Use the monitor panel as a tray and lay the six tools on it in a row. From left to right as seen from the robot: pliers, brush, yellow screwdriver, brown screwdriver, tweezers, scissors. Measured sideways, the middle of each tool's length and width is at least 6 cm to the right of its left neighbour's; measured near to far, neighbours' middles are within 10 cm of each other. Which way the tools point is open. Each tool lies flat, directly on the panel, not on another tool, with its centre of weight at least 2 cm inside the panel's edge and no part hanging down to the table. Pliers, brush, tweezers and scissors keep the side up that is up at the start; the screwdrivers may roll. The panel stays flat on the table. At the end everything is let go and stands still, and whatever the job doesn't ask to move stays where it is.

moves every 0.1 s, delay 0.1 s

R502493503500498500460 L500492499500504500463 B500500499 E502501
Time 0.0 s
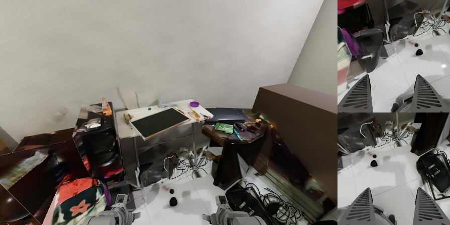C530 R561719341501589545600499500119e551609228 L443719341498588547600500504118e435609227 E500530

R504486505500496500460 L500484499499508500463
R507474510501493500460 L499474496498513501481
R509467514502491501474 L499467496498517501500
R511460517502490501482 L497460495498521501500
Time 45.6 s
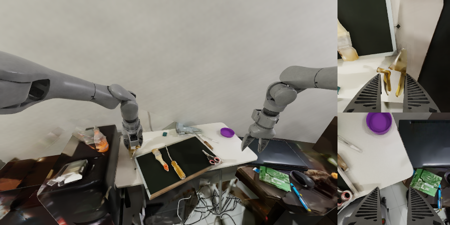C530 R610632381501600509599501484075e613527300 L451641398488595529406499465062e426510313 E500530

L530487464500493499490
L532492461501493499490
L528498465501494500490
L523500471500494500490
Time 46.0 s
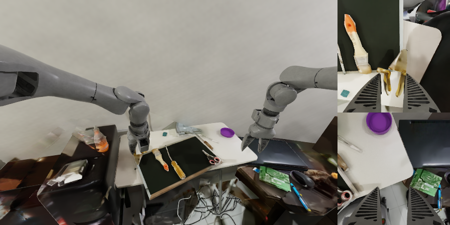C530 R610632381501600509599501484075e613527300 L461637383486595529410500457062e424505311 E500530

L517504479500497500490
L513507483
L508510488
L504510492
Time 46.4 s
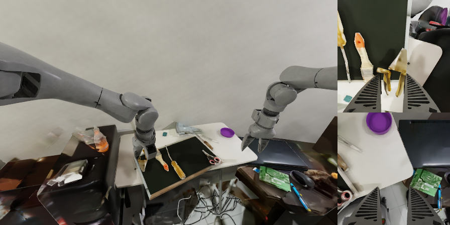C530 R610632381501600509599501484075e613527300 L468639376485595529412500453062e425505312 E500530

L502509496e508499502
L502508499e509497502
L502503501
L501502502
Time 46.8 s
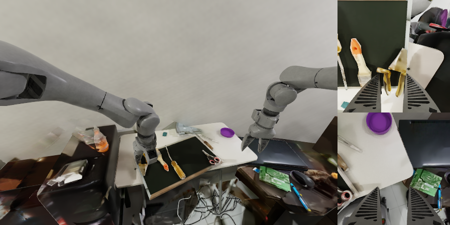C530 R610632381501600509599501484075e613527300 L468643374485595528411500454062e428506313 E500530

hold
hold
hold
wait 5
R500500500500500500460 L501500500500500500514
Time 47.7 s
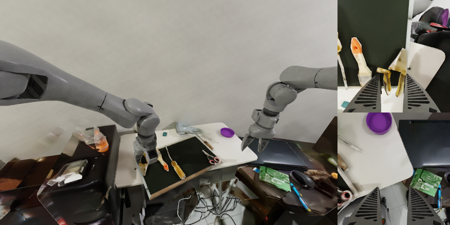C530 R610632381501600509599501484075e613527300 L468643374485595528412500453062e428506313 E500530

R500500500500500500460 L500500500500500500513
R501500500500500500473 L500500500500500500512
hold
hold
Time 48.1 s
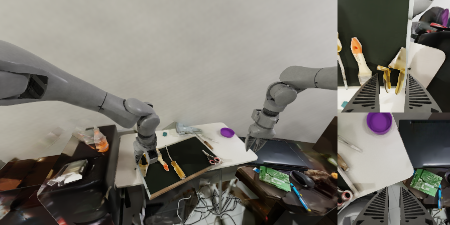C530 R609632381501600509599501484030e613527300 L468643374485595528412500453072e428505313 E500530

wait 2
L500487500
L500475500
L503456498
L505444495
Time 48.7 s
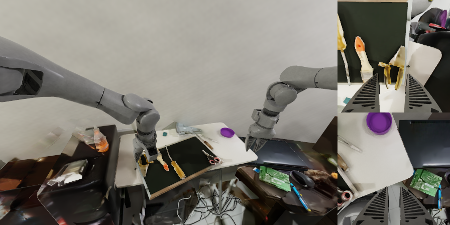C530 R610632381501600510599501484030e613527300 L469637374485595528412500453072e427502311 E500530

L511442489
L515447483e504461481
L514459483e509464483
Re500493500 L513465489
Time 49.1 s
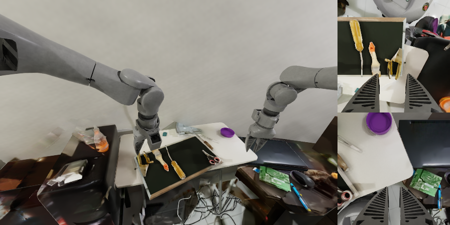C530 R610632381501600509599501484030e613527300 L473617368485595527412500453072e426490305 E500530

Re500493500 L508481495
R496497505 L502492499
R497500501 L499498499
R500502498 L499499499
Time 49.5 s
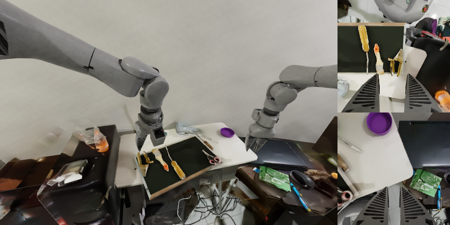C530 R610632381501600510599501485030e613526300 L476611366486595528412500453072e427484302 E500530

R500502499 L499499499
L499499499
hold
hold
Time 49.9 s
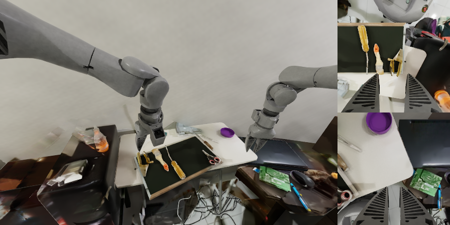C530 R610633381501600509599500484030e613525300 L476611366485595528412500453072e427484302 E500530

hold
B499497506
B498493511
B498490516
B497487519
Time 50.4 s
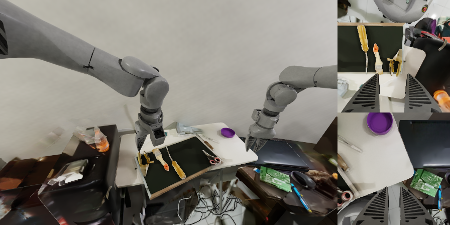C530 R609632381501600509599501485030e613525301 L476611365485595528412500453072e428484302 E500530

B497486520
B496485520
B496485520
B496485520
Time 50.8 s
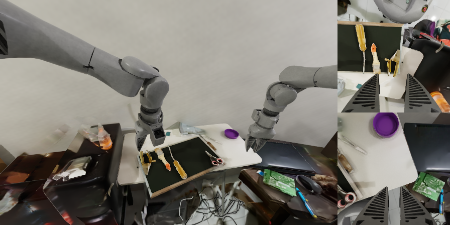C529 R609636385501600509599501486030e614529305 L476615368485595528412500452072e429488304 E500530

B496485520
B496485520
B496485520
B496485520
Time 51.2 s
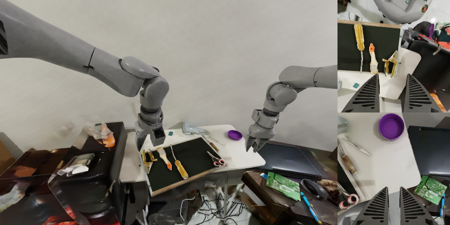C530 R609636385501600509599501485030e612529305 L475614369485595528412500453072e427488306 E500530

B496485519
B496485520
B496485520
B496485520
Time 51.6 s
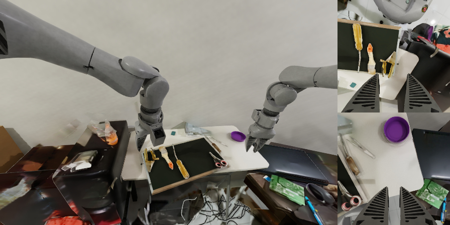C530 R608629384501600509599501485030e611522304 L474607368485595528412500453072e426481305 E500530

B496485520
B496485520
B496485520
B497484520
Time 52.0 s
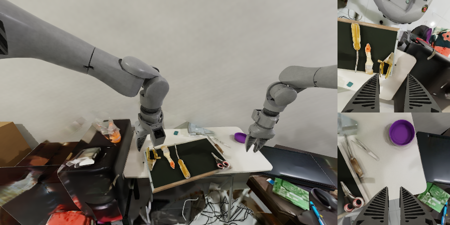C529 R611635386501600509599501485030e615528306 L478614370485595528412500453072e430487306 E500530

B497484520
B497484519
B497484519
B497484519
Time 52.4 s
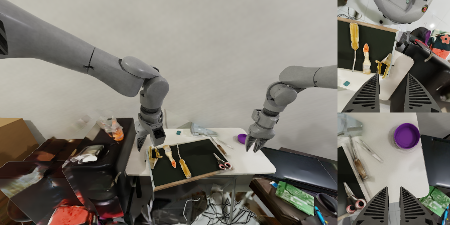C530 R611630383501600509599501485030e615523302 L478608366485595528412500453072e430482302 E500530

B497485520
B498485520
B498485520
B498484520
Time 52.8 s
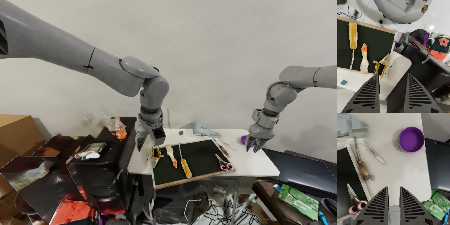C530 R608635383501600509599501485030e612528303 L474613367485595528412500453072e426486303 E500530

B497484520
B497484520
B497484520
B497484520
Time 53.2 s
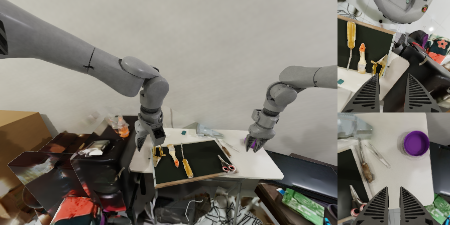C530 R612630383501600509599501485030e615523302 L478609366485595528412500453072e430482303 E500530

B497484520
B497484520
B497484519
B497484520
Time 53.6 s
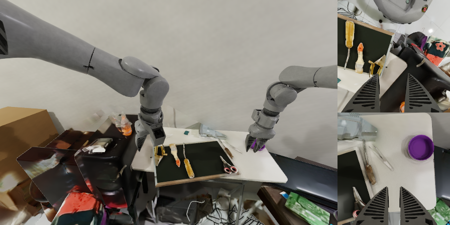C530 R609633385501600509599501485030e613526305 L476611369485595528412500453072e428485305 E500530

B497485519
B497485520
B497485520
B497484520
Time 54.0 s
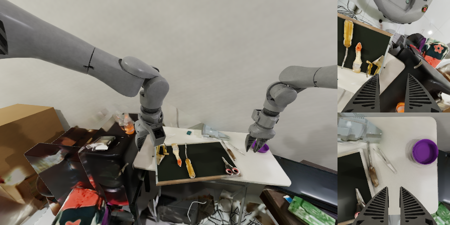C531 R608635383501600509599501485030e612528303 L474613367485595528412500453072e426487303 E500530

B497484520
B497484520
B497484520
B497484520
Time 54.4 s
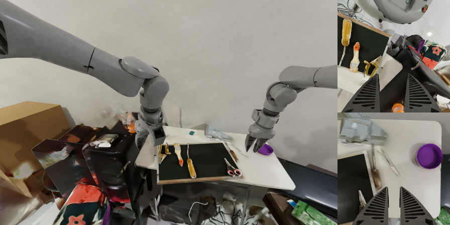C529 R609633383501600509599501485030e612526303 L475611367485595528412500453072e427484303 E500530

B497484520
B497484520
B497484520
B497485519
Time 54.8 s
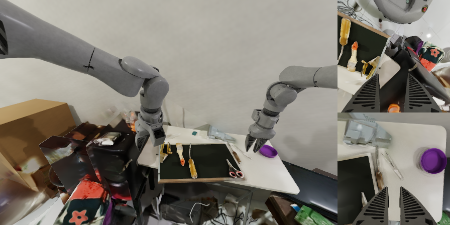C529 R610634382501600509599501486030e614527302 L476612365485595528412500452072e429486301 E500530

B497485519
B497485519
B497484520
B497484520
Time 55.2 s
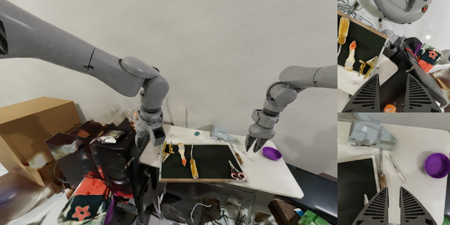C529 R609633383501600509599501484030e612526302 L475611367485595528412500453072e427485304 E500530

B497484520
B497484520
B497484520
B497484520
